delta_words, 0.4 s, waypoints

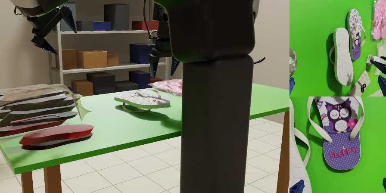R 76 212 1303, -15 97 21, 80 0 60, 94. L -281 66 1123, 36 69 62, 57 -69 44, 102. Camera 347, 0 23 97, 100 0 0

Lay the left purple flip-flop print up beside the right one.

R left 97 up 16 near 85 tipaway 3 ccw 4 open 10 L right 0 open 1
